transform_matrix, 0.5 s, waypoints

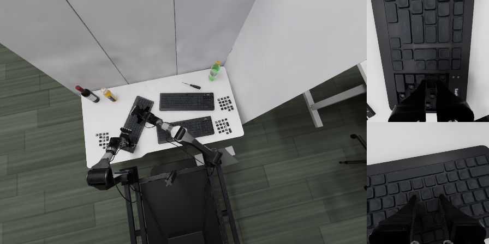R 427 166 25, 41 45 -79, 74 -67 1, 30. L 230 279 44, 8 3 -100, -50 -86 -6, 13. Camera 49 -102 1230, 20 -4 -98, -19 -98 0
right matrix: 0.523 0.745 0.415 0.427 0.594 -0.667 0.449 0.166 0.611 0.012 -0.791 0.025; gripper: 0.030
left matrix: 0.863 -0.498 0.084 0.230 -0.502 -0.865 0.025 0.279 0.060 -0.064 -0.996 0.044; gripper: 0.013

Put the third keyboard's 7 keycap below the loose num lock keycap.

right matrix: 0.531 0.747 0.400 0.422 0.605 -0.665 0.438 0.166 0.593 0.010 -0.805 0.012; gripper: 0.031
left matrix: 0.965 -0.240 0.105 0.239 -0.244 -0.969 0.033 0.307 0.093 -0.057 -0.994 0.058; gripper: 0.008
